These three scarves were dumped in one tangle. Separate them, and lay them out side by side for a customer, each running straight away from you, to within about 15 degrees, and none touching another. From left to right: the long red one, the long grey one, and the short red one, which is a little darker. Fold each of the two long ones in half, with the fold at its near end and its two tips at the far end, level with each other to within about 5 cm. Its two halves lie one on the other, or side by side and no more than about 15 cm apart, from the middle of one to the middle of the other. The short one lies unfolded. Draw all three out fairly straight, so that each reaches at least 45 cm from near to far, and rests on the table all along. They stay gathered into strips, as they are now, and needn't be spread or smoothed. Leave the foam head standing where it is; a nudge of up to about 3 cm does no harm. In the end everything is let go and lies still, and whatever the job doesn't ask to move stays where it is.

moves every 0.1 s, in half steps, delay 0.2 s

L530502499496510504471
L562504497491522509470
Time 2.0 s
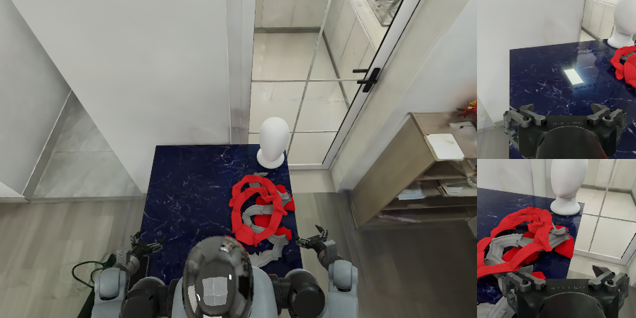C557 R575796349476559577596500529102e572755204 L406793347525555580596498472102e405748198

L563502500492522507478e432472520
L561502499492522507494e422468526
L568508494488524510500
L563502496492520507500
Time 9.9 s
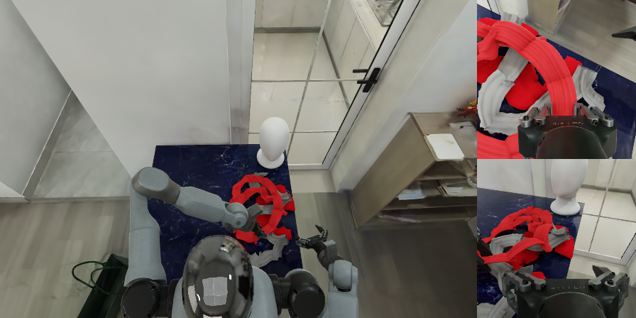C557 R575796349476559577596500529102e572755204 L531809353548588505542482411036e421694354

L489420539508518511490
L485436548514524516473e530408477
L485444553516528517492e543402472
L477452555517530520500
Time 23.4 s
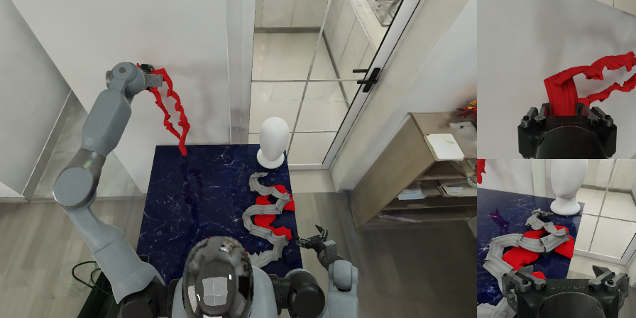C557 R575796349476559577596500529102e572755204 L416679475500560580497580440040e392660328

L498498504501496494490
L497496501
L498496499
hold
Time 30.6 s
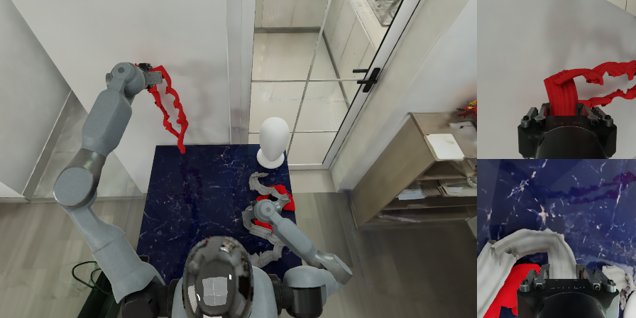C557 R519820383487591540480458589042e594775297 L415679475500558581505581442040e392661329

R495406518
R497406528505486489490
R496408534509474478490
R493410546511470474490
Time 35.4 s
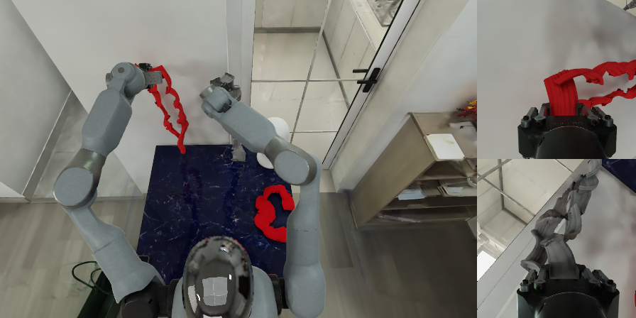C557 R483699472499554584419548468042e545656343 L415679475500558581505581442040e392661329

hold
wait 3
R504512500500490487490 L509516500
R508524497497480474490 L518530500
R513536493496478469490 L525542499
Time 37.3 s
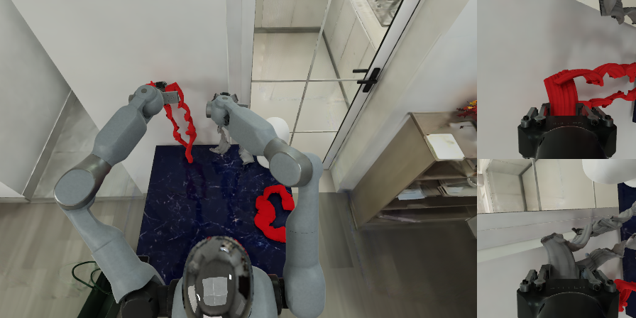C557 R486716469498561579492579439042e543653341 L425701473501559581505581441040e387666328

R456536467494486486490 L468528470496502500490
R452534462496484482490 L461526462495502497490
R453534461496486487490 L456522467
R463534453490492493490 L473526455492502498490
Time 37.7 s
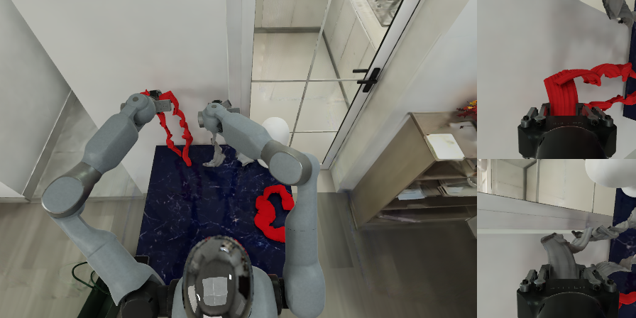C557 R477723462497564577510576436042e543657344 L416707467501561579506579439040e379668323

R473532442487494495490 L485528441490506497490e470494458
R475528443487494498490 L482522442491504496490e469494455
R488526440487496500490 L490526439491502496490
R497524434487498500490 L505528433490504497490
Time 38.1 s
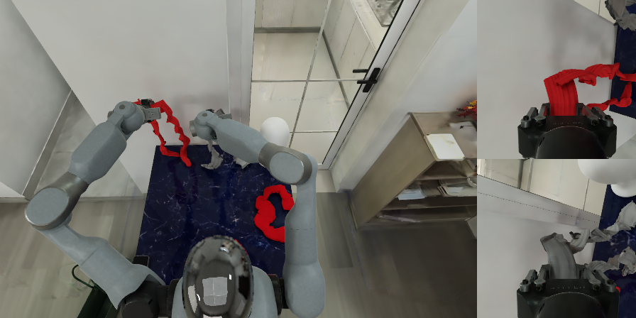C557 R471730453496570572516571432042e544658345 L410712457504565576507575435040e372669315

R500522433488498501490 L507528432488504496490
R499528435488498501490 L508532435491504496490
R503532437490498502490e514480485 L507536437493504496490
R505534437490498502490e508472479 L507540437492504498490
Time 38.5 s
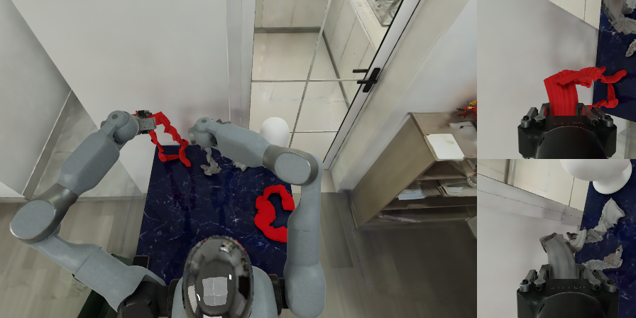C557 R471734440495576565516565426042e547655343 L410718444508570571508571430040e366670307

R510534440489498499490 L511538438488504496490e483502467
R513538439487500500490 L511542438486504493490e486500470
R512538441484500501490 L508542439483504494490
R509538442487498500490 L508546439483504494490
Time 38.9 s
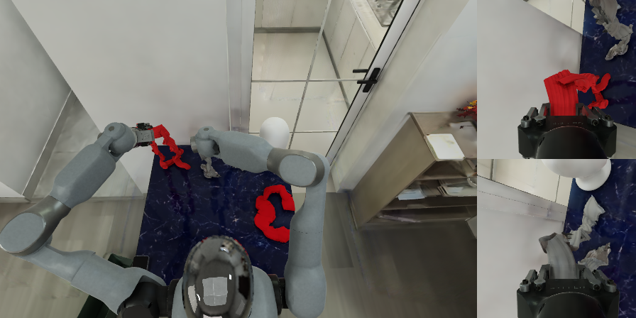C557 R472741428493581559515559421042e549652340 L411726432512575565509565424040e362673300

R510540440487498500490e507484486 L512544441486506493490
R512542441487498500490e504482484 L509544442487506494490
R514540445488498501490 L509544442487504494490
R512542441488498501490 L510546440487504495490
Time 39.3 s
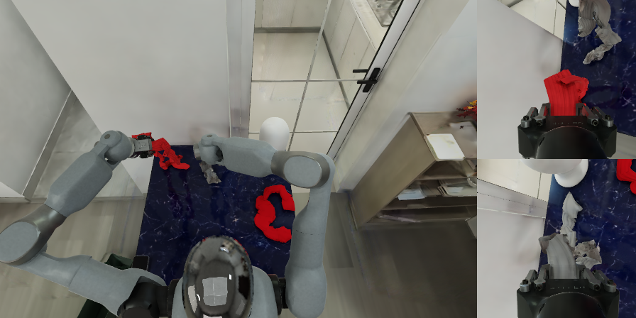C557 R474748418492585552515552416042e552650338 L412733422517580558509557418040e359675296

R512542441488500501490e504488488 L510546440487504495490e489510477
R508542439488498501490e495482484 L511546443487504495490e490510475
R514540442489498499490 L510546440487504494490
R514542442487498498490 L510546440487504494490
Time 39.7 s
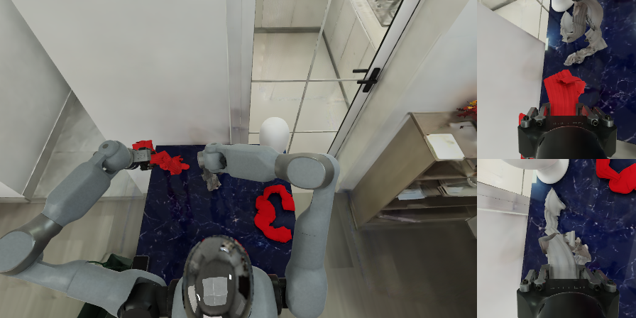C557 R476755407491589545515546412042e554648337 L414742410521584550509549413040e356679291

R512542441487500500490 L509544442487504494490
R511544438488500501490e496490491 L509544442487504495490
R511542438488498501490e491486487 L508546444487504495490
R514542442489498499490 L511546443487504494490
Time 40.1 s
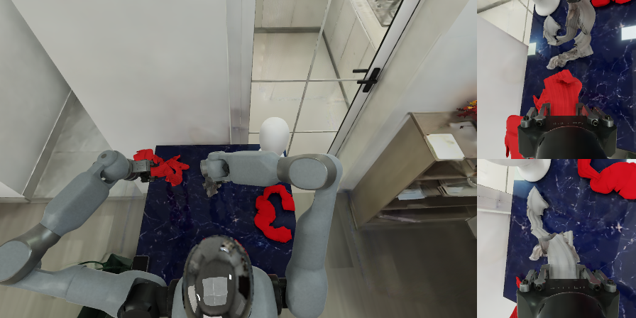C557 R477764395489593536515538409042e555648336 L415753398526587541509540409040e353685285

R512544441487498500490 L509548442487504494490
R510544440487498500490 L509546442487504495490e492520476
R510544440488498501490e497500501 L508544444488504496490e492522476
R510546440488498501490e493500501 L509546442489504495490
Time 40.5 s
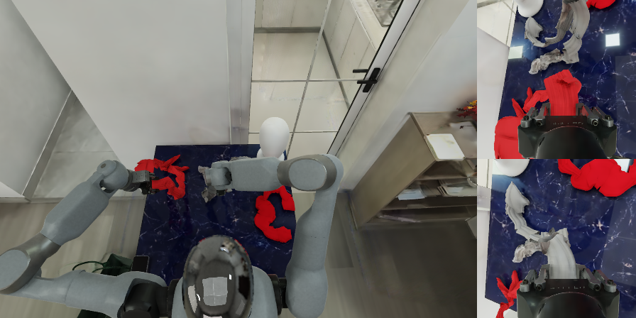C557 R480772384489595529516531406042e554647335 L417762387530590532509531405040e351691281

R513544444489498499490 L508546444489504495490
R509544442491500500490 L508546444491504496490
R508546439491500500490 L508546444493504496490
R509544442491498500490 L509544446493502496490
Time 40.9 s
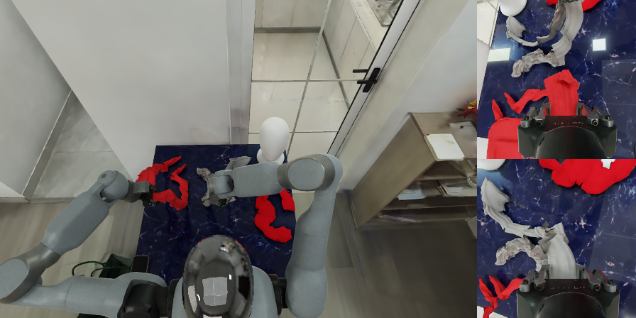C557 R481780374488596524516525405042e554648337 L418771376534590526508525403040e349699275

R506544443491498500490 L511544447493502496490
R507546441491500500490e493516514 L510548445491504496490
R506544443491498500490e491516513 L509546446491504496490
R508544444491498500490 L506546447491502496490
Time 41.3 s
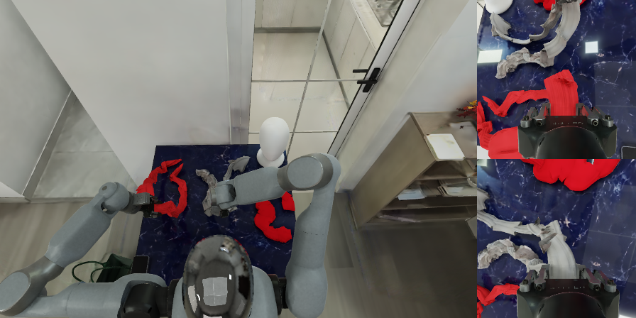C557 R482787365487597519516521404042e555651339 L419779367536591522507521402040e348708269

R507548441491498500490 L506550443491502496490
R507546441491498500490 L507548445490502497490
R507546441491498500490 L509546446491504496490
R508546439491500500490 L508548444491504496490
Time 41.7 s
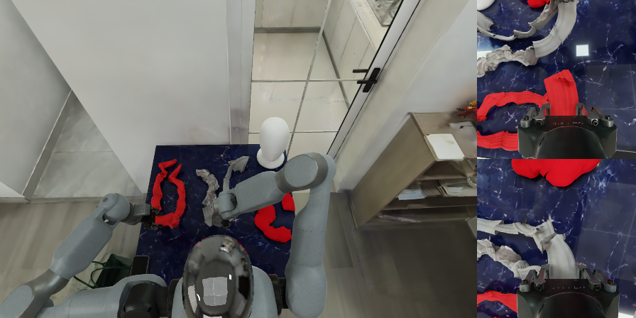C557 R483795356487598515516517403042e553655343 L420789357539591516506515401040e349718262

R507544441491500500490 L507548445491502496490
R507544441491498500490e504548529 L506546447493502496490
R508546439489498499490e507556530 L505548445490502497490e505500469
R506544438488498501490 L507544445490504497490e503488477
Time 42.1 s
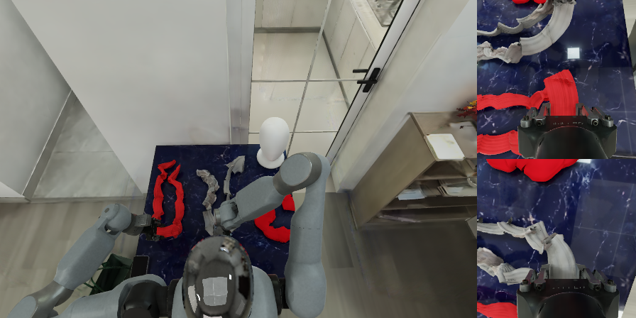C557 R484804346486598510516512402042e552662347 L421798347541590511505510401040e351725255

R503542441490498502490 L505544446490504497490
R505546440488498501490 L504548444489502495490
R506542443488498501490e504556522 L505546446487502494490
R506536452494500499490e507558521 L503542454493502496490e503492481
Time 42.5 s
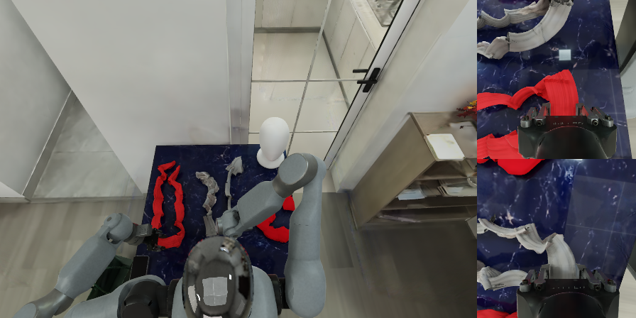C557 R485812336485599504517507402042e552671352 L422807337544590504503504400040e353725249

R505534451 L501538458e507494472
R502534447 L500538455
R505534446 L504534457
R506534447e499562515 L507534454
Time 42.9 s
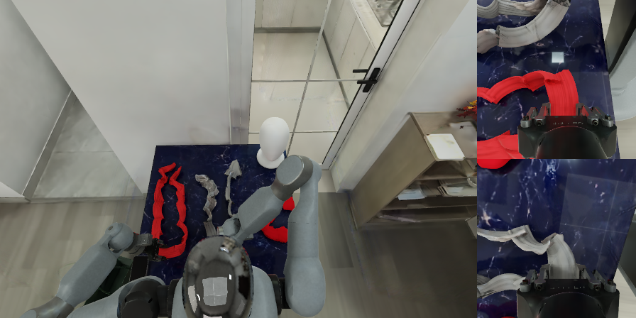C557 R485820327485599502516504401042e552682356 L422817327545589501502500400040e354726243

R506536447e504568515 L506536452
R502534447 L506534452
R504534448 L505534454
R504520462497498501528 L505520469498500499528
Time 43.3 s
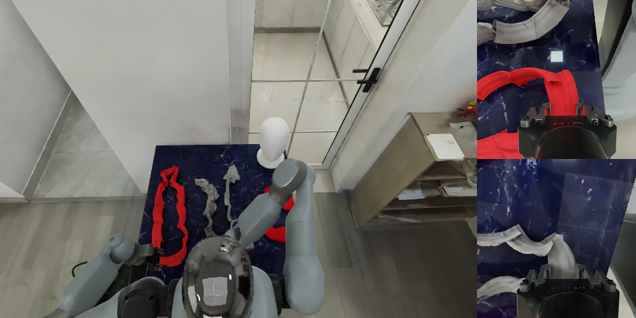C557 R486827319485599502516504401042e550692358 L423823319545589501502500400040e357727236

R505508478496498500528e508524502 L504508484498500499528
R505502485496498498525e511516501 L502502496500502500525
R498500495498500499508 L499502497499500502509
R497500496
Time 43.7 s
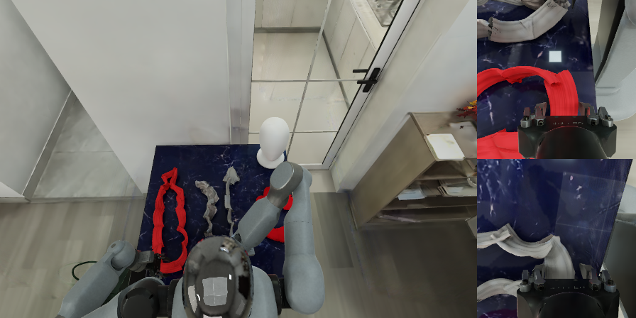C557 R487830315485599500517503402068e549697359 L423826315546589501502500400065e359727233

hold
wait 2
R505460503 L484464501
R511420510 L466428505
R504404529502506501500 L467412530503500504500
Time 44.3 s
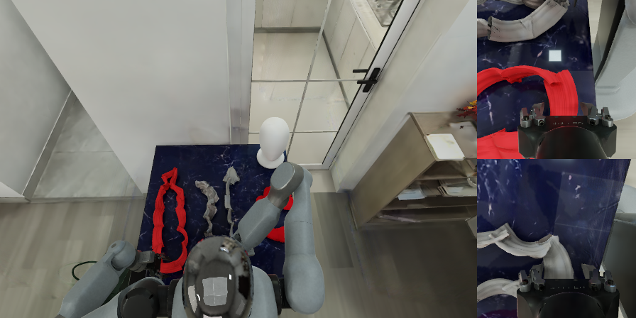C557 R487829314486599499517502402068e551696359 L423825315545589500502499400067e358726233

R498410539502512501500 L474416543501500507500
R489420557500522500500 L489422562501500512500e462464566
R483428570501530498500e512412468 L501428574504500515500e454450596
R477434582501534498500e497410465 L505434574503502517500
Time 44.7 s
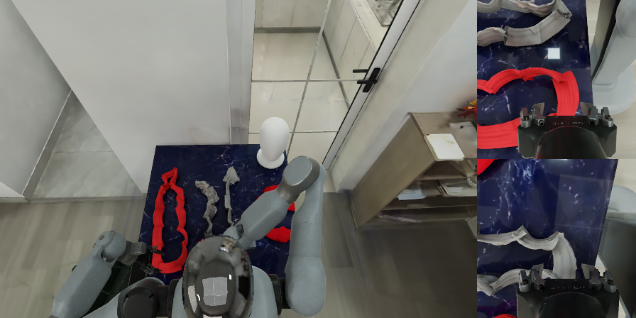C557 R488810320487599499508500400068e558680354 L417807322541591499503498400067e357723237

R477434587503532499500 L506434572501502516500
R477434587503532499500 L504432576501500516500
R478434583501532498500e493436465 L502432577501500516500
R484458555501520498500e488454476 L501460547502500510500
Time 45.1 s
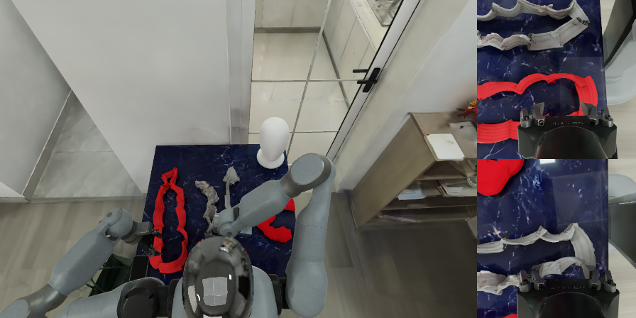C557 R484797335489599501485499401068e560667349 L419794336530595499502498400067e350714256

R495484529504506500500 L499486520
hold
hold
hold
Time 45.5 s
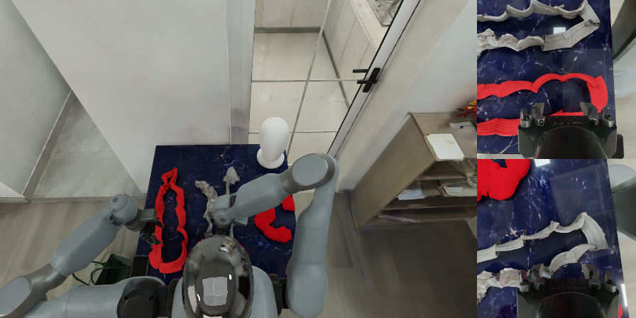C557 R482792341489599502476500403068e559661345 L419789342526597500502499400067e348709267

hold
R527506505501498498528 L508504529501502503500
R549512509499496497528 L516510557503506508500
R560514505497496496520e524482483 L516514566504508511500
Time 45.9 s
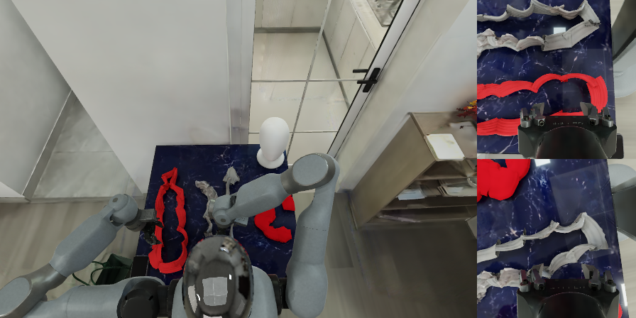C557 R482792342489599503477500403072e560661345 L419789343526597500502499400067e349708269

R560514505499496497505e513472478 L516518562503508508500
R564512510503496495500 L517518564503508508500
R562512506500496496500 L517516564502508510500
R560512505499496497500 L519514565504508511500
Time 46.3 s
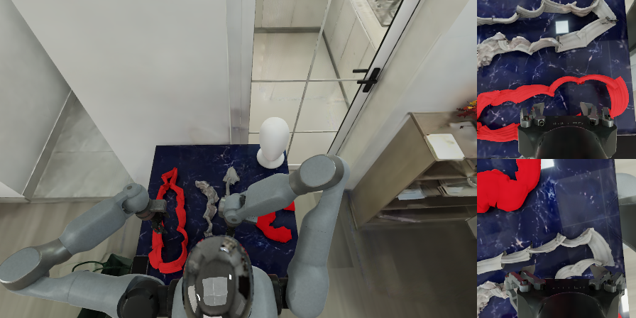C557 R493795344490599503480501402096e565658342 L423792356520598501496502400067e351698286

R562514506499496497500e505470476 L520516568504506509500
R560514505498496495500e489460472 L519516565503506508500e541462579
R566512511501496494500 L518514567503506508500e546462577
R563512509500496496500 L515512572504508509500
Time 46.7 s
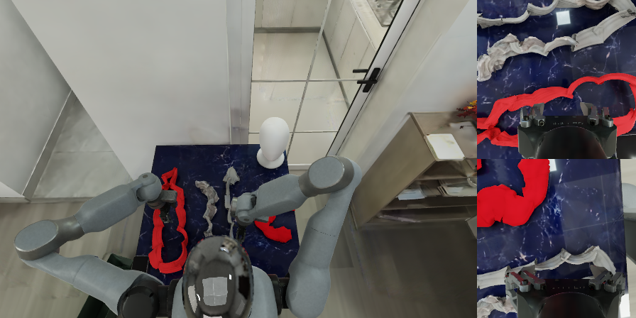C557 R506798345493600502485501401096e571656338 L429795370514599502490504401067e358691306

R560512505499496497500e507482481 L515514568504508509500
R557512506499496497500e498478481 L519516565504506509500
R565512508500496496500 L521514569504508509500
R561512508500496496500 L520514568503508508500e561480562
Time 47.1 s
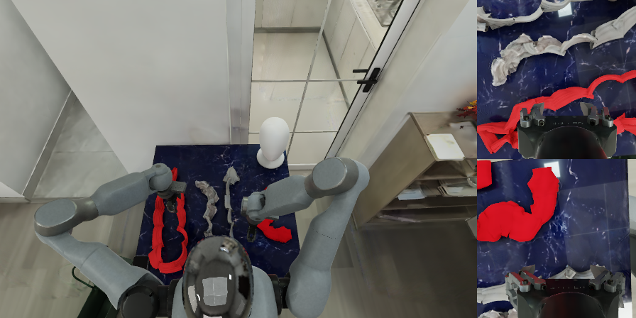C557 R517800347494600502489502401096e573652335 L432798384507600505484506401067e368686320

R559512507 L519514570503506508500e562480558
R559512507499496497500e509490487 L515514572504506509500
R559512507e506490487 L517514569504506509500
R562512511500496496500 L518516567504508509500
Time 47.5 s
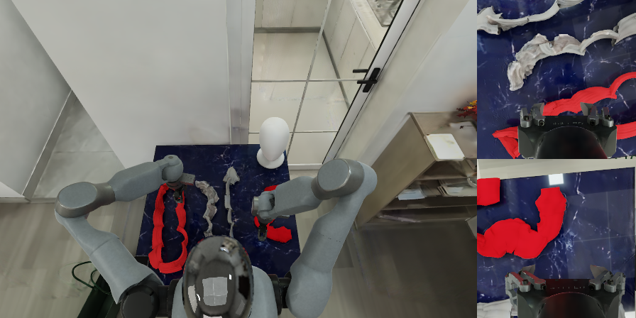C557 R529803349496600502492502400096e576651332 L437800397502600507479507403067e380684331

R562512511500496496500 L521514569504508509500
R555512510 L520514564503506508500e564500541
R537506507501500498500 L512508542502504505500e545494527
R529504505501498498500 L504506536503502504500
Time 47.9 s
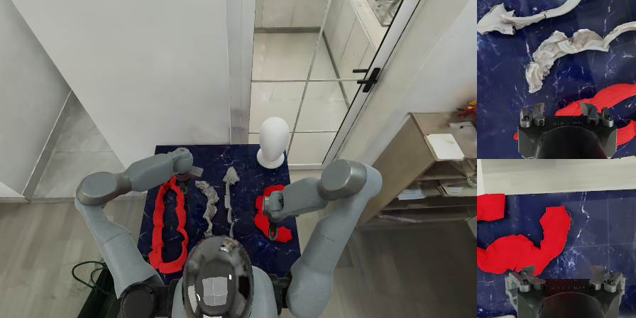C557 R540805350498600502496502400096e578650330 L442803410497600509473508404067e390685340

R527504505 L506508532503502504500
R529506505 L510508530503504504500
R524504505501500498500 L508506524
R520504505 L505506521501502503500
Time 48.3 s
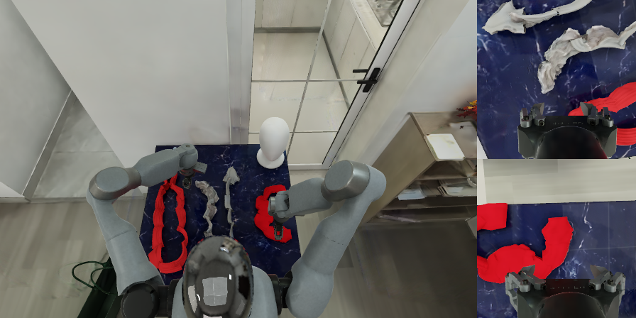C557 R545806351499600502497502400096e579650330 L443804415495599511471509405067e396685344

R516502504 L505506516e528498512
R513502505500498500500 L505506512499502502500e526494511
R512502504 L502502514501502503500
R512502504 L504500515
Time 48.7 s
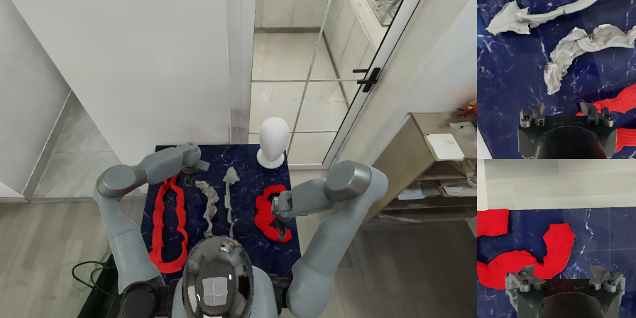C557 R548807352499600502498502400096e580650329 L444806419493599511470509405067e401686346

R512502504 L505502512501502503500
R512500504 L504504509
R507500504 L504504504
hold
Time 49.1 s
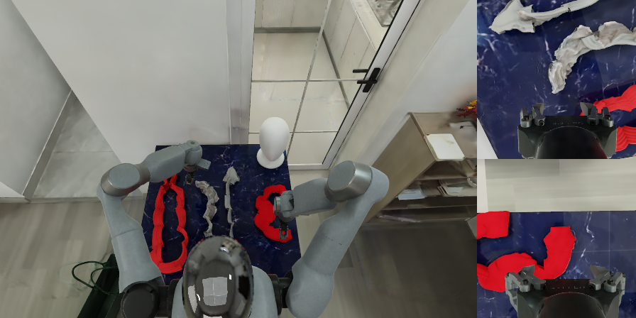C557 R550807352499600502499502400096e581650329 L445806422492599512469509405067e403685347

hold
hold
hold
hold
hold
